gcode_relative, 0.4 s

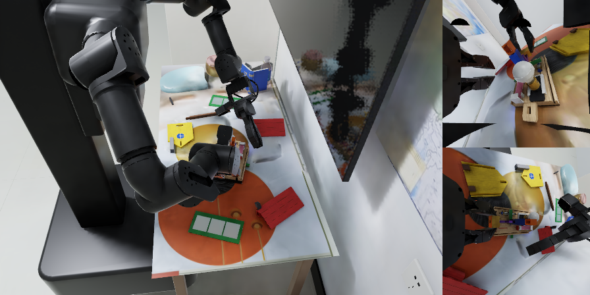R 297 -75 62, 15 51 -85, 96 -28 0, 36. L 420 15 109, 25 -83 -51, 53 55 -65, 22. Camera 194 -895 1032, 7 70 -71, 100 -9 0

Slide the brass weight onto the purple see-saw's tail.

T1 G91 G1 X0.9 Y3.7 Z-0.6 A0.0 B0.0 C0.0 S0.0
T2 G91 G1 X0.0 Y0.0 Z0.0 A0.0 B0.0 C0.0 S22.3
